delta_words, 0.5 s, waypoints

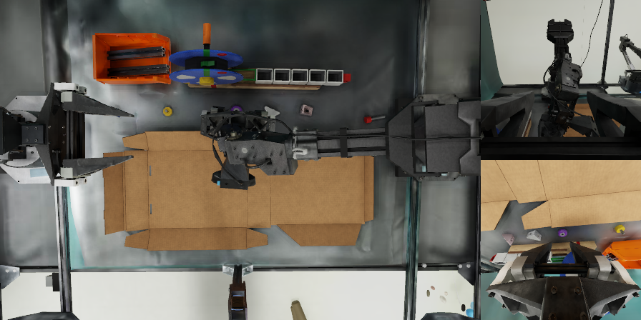R 7 800 76, 1 93 36, -100 -2 7, 44. L -172 536 18, 100 -1 -2, -2 0 -100, 54. Camera 864, 1 100 -3, 100 -1 0

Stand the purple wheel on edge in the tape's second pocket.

R left 4 down 10 near 4 tipaway 1 ccw 4 tipright 1 open 1 L right 0
